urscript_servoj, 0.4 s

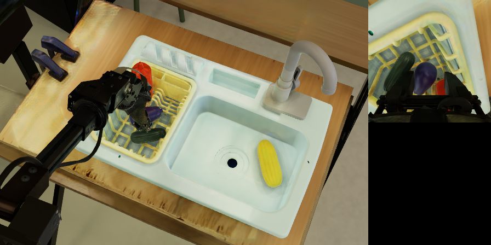R joints 5 8 13 3 50 28, 366 34 85, 26 4 -97, 41 90 15, 41. Camera 44 -220 830, 41 20 -89, 43 -90 0
servoj([0.0859, 0.1339, 0.2345, 0.0493, 0.8781, 0.4837])
rq_move(48)

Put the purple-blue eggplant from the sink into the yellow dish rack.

servoj([0.0869, 0.1071, 0.1996, 0.0454, 0.9379, 0.4887])
rq_move(47)
